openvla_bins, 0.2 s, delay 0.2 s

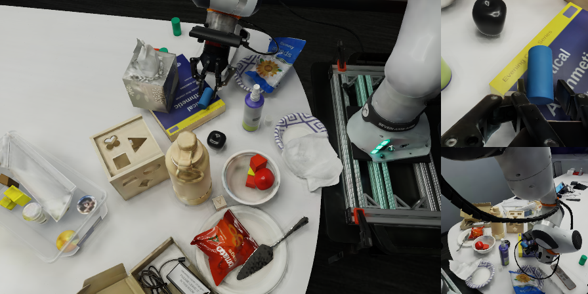R -38 -160 970, -21 93 30, -95 -27 14, 41. Camera 848, 0 -46 -89

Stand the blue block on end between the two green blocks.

128 128 128 128 128 128 116
